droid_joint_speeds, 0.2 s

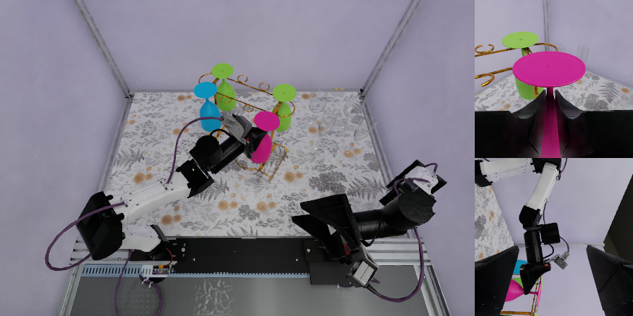R joints 128 24 59 -34 30 -90, -4 -112 412, -14 99 -1, -1 1 100, 90. L joints -51 76 53 33 0 -1, 283 -47 325, 62 -77 16, -78 -63 0, 11. Camera -169 19 940, 50 1 -86, 1 -100 -1

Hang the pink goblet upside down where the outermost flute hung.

[0.00, 0.00, 0.00, 0.00, 0.00, 0.00, 0.00, 0.02, 0.13, 0.00, 0.19, 0.01, -0.03, 1.00]
